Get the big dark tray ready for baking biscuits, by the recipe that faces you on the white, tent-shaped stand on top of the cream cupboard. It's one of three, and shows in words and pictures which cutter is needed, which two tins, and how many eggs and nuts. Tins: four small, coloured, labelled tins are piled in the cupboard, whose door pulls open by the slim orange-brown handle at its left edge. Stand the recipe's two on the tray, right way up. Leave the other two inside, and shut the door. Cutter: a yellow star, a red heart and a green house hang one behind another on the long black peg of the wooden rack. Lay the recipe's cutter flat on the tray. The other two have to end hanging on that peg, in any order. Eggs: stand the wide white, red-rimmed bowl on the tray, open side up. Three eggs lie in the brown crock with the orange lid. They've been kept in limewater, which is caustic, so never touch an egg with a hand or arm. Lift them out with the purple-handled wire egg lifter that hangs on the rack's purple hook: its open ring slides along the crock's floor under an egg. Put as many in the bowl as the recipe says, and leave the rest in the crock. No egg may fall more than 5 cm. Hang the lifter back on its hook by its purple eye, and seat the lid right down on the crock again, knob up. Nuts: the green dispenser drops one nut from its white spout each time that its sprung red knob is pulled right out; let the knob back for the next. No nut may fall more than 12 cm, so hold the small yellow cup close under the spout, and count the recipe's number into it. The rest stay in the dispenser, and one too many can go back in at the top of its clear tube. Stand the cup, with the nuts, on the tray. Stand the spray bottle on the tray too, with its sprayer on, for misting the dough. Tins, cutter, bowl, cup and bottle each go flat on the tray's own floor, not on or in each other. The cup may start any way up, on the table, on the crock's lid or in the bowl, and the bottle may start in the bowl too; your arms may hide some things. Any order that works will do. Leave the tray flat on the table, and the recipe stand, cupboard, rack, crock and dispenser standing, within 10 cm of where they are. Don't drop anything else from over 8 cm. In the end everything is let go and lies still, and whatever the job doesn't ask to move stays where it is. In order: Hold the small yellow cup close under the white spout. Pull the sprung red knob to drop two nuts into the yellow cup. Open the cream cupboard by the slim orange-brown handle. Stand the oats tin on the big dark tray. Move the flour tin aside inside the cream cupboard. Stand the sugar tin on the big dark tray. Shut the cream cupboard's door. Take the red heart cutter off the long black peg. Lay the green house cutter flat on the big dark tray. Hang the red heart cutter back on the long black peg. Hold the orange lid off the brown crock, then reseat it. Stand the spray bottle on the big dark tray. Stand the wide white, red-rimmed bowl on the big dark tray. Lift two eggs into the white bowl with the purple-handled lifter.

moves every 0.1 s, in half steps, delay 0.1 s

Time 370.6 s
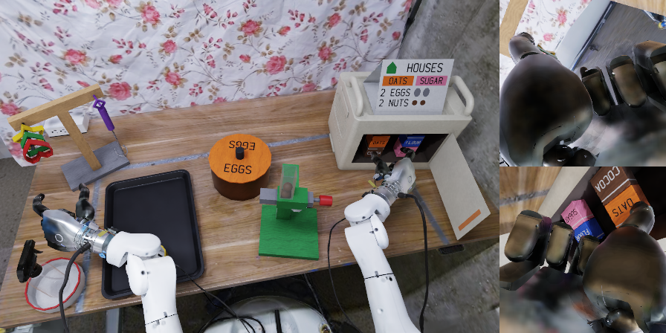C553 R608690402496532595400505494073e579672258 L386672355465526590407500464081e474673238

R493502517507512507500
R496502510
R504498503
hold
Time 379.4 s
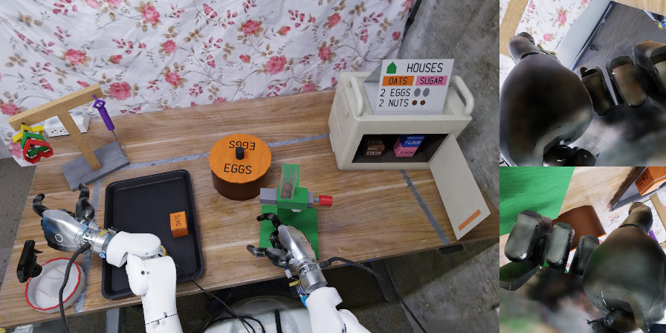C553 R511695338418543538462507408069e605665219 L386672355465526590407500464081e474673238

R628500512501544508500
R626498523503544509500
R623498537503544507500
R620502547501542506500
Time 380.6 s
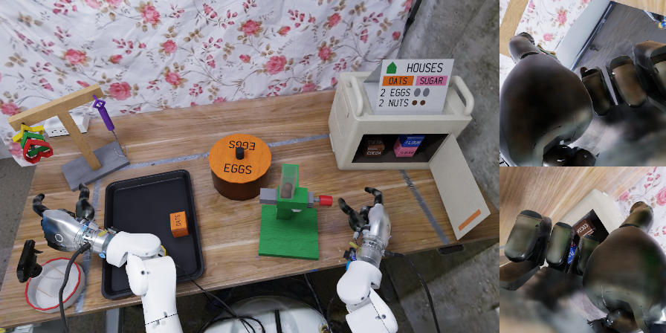C553 R579694367467531589406501465073e588668219 L386672355465526590407500464081e474673238

R610490582502526500500
R610488582504524501500
R610490580504522501500
R611488578502520500500
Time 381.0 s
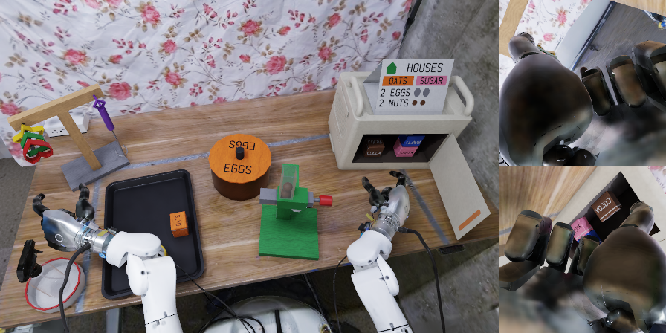C553 R600693383482530594402500481073e585672235 L386672355465526590407500464081e474673238

R613488576502520500500
R613486574502518500500
R601488564502516500500
R590488556502512498500
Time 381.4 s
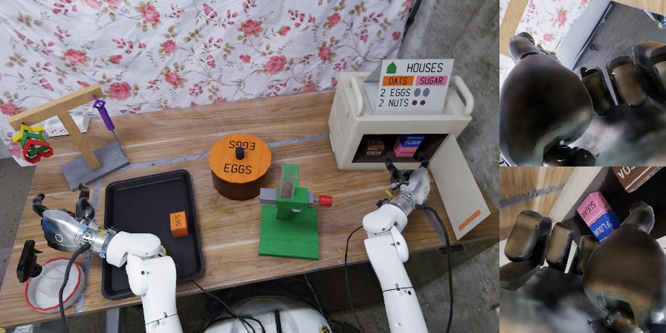C553 R621692397494529596400500494073e586673252 L386672355465526590407500464081e474673238

R568492542502508498500
R555492532502508500500
R530496517
R513494506
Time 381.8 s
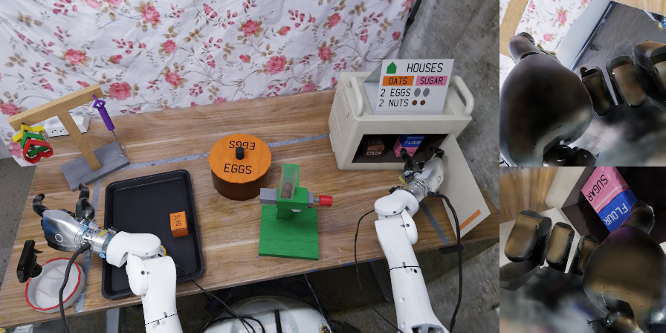C553 R633691405500528596400500500073e588672262 L386672355465526590407500464081e474673238

R504498501
R504498501
R504498501
R504498501
R504498501
R504498501
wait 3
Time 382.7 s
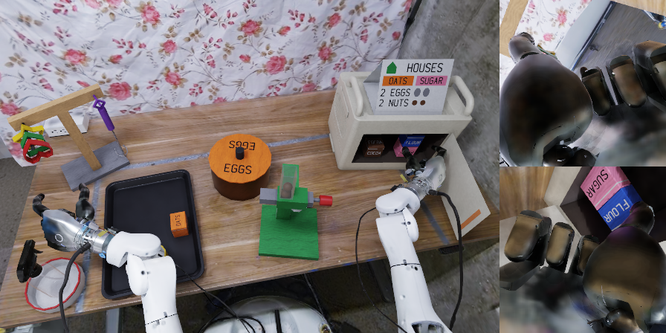C553 R634690405500527596400500500073e589672263 L386672355465526590407500464081e474673238

hold
R501502518
R500502536
R500498549
R499498553
R499500544
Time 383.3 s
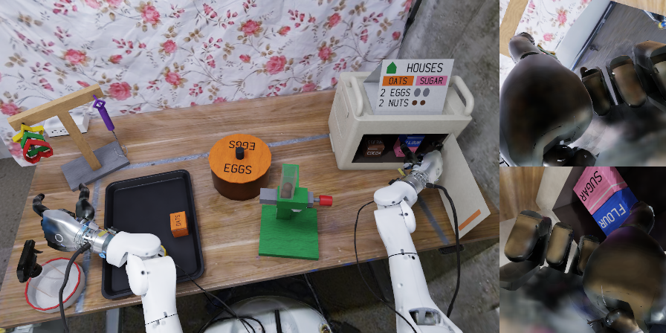C553 R634691412500528596400500500073e589670269 L386672355465526590407500464081e474673238

R498500536
R497500520500500500460
R497498508500500500460
R498500502500500500460
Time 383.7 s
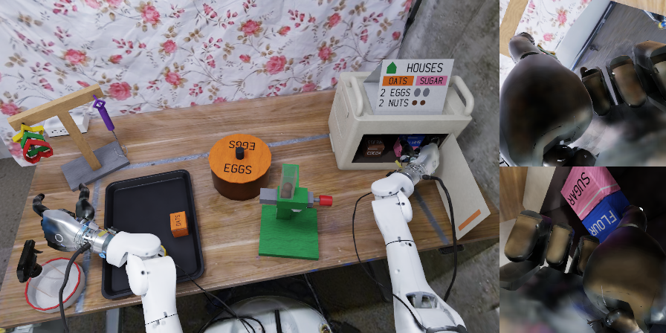C553 R634691418500528596400500500050e589669276 L386672355465526590407500464081e474673238

R498500502500500498460
R498500500500500498460
R498500500500500500460
hold
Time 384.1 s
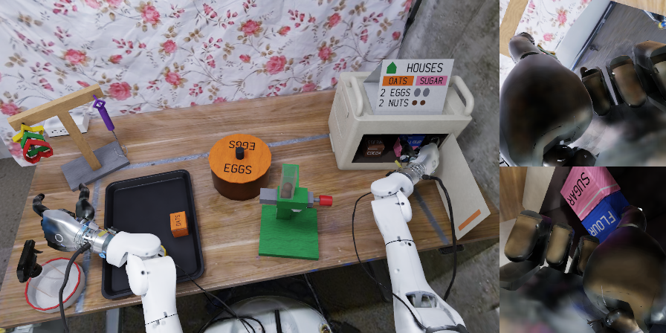C553 R634691418501527596400500501050e588668276 L386672355465526590407500464081e474673238

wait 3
R498492500
R498484500
R471486501
R447492501
R422498503500502500490
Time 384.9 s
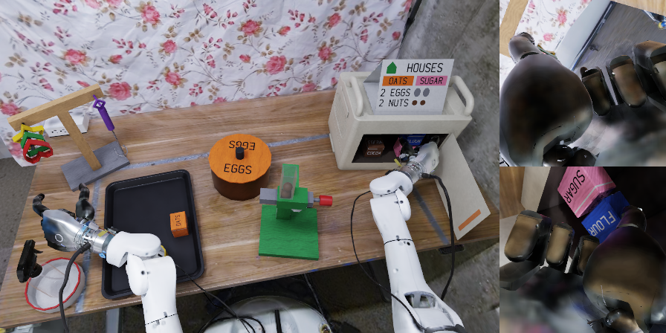C553 R632689418501528596400500501050e587668276 L386672355465526590407500464081e474673238

R416494504
R410496505
R414498504500500500490
R429498502e448490507
